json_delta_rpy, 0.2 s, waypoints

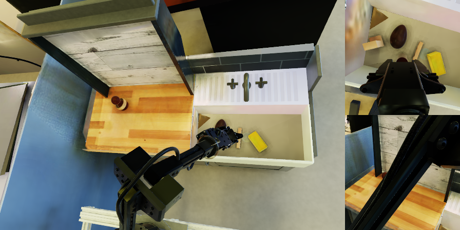R 301 -169 85, 22 6 -97, 30 -95 1, 39. Camera 161 -243 792, 27 33 -91, 14 -94 -30

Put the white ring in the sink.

{"arm": {"position": {"x": 5.6, "y": 16.1, "z": 47.3}, "rotation": {"roll": 0.5, "pitch": -4.0, "yaw": 5.4}, "grip": 1.00}}
